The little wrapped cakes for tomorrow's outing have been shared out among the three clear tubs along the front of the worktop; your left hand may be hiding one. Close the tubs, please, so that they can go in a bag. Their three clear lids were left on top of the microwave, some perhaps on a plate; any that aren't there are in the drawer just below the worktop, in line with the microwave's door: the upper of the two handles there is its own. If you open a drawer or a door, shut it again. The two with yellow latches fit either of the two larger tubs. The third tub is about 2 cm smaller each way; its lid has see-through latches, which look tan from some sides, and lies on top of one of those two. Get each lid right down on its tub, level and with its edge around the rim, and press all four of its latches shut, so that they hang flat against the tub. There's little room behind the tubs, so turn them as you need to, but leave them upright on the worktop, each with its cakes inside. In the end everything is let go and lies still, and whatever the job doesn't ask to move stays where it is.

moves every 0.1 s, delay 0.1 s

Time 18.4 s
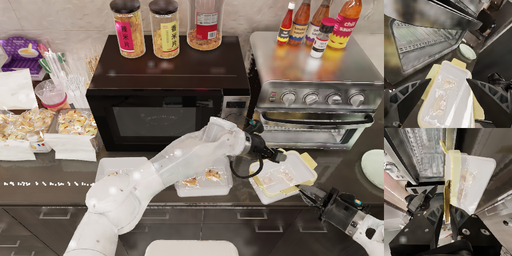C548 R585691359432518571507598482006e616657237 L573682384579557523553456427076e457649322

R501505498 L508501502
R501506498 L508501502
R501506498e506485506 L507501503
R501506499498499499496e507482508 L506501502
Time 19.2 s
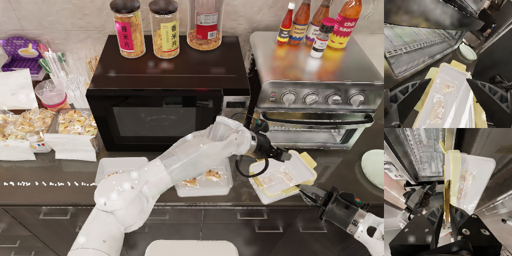C548 R585691359431518570507598481006e618651239 L577682386579557523553457427076e462647323

R501506498
R501505498
R501505498
R501505498
R501505499
R501505499
R501505498
R501505498
R501505499
R501505499
R501505499
R500501499
R500497500
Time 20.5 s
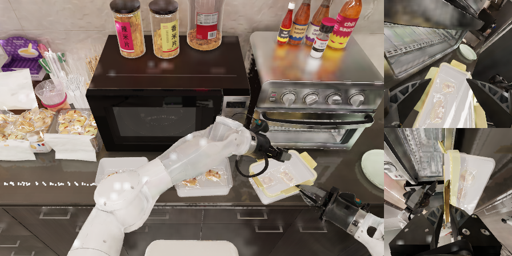C548 R585692358431519570507598480006e618651238 L577682385579557523553457427076e461647323

R499498497500503500496
R498499495501505500496
R497498496501503501496e500494492
R498498500e504489502
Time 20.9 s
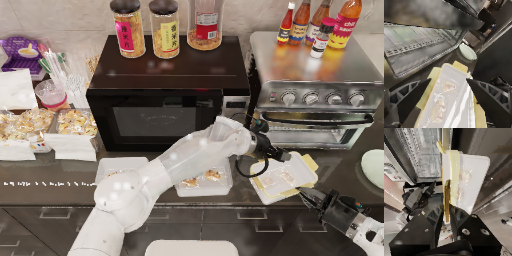C548 R585692357434519573506598480006e618651236 L577682385579557523553457427076e461647323

R498502501
R500505500
R500503501
hold
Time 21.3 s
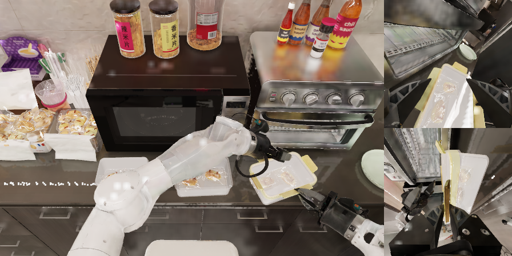C548 R584694357434519573506598480006e619649237 L577682385579557523553457427076e461647323

Re502494503
Re502494502
hold
hold
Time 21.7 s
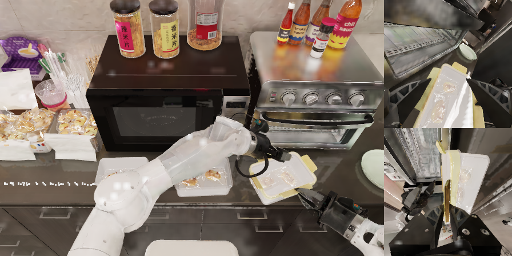C548 R584694357434519573506598481006e619648237 L577682385579557523553457427076e461647323

hold
R502501498501507496514 L500504499
R503503496502513493506 L501508499500501500500
R500503492502514493513 L501512498
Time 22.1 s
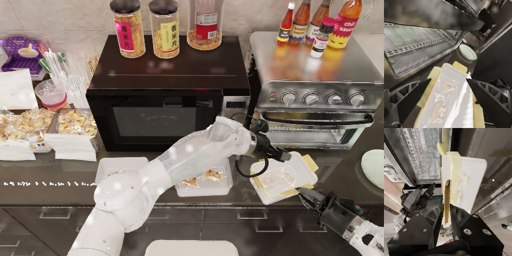C548 R586695357443521580510598481014e617650232 L577683386579557522552456427076e462647323

R499500493502514493508 L501512498500502501500
R499500493502514492516 L501512497
R498499493503514492511 L501512499500502500500
R498503494503507491507 L501512500
